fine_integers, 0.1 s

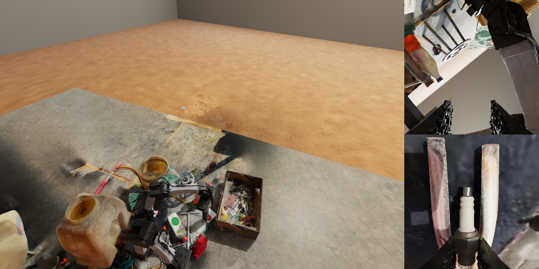R 364 -8 34, -6 14 -99, -96 -28 2, 19. L 255 97 326, 25 -91 -34, 76 -4 65, 33. Camera -241 499 1572, 27 -72 -64, -94 -35 0
36384,-829,3437,-24494,18415,2062,1906,25488,9715,32552,16679,9888,-3566,3336

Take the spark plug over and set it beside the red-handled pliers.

36427,-821,3113,-24426,18361,1915,3368,25487,9714,32552,16664,9869,-3583,3362
